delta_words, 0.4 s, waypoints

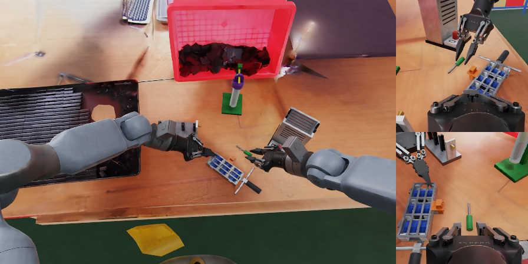R 190 888 335, -51 76 41, 63 0 78, 27. L 66 872 327, 82 57 -5, -6 1 -100, 0. Camera 901, 1 90 43, 100 -1 0

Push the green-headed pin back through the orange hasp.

R right 1 away 1 tipaway 0 close 27 L left 2 down 3 near 1 tipaway 0
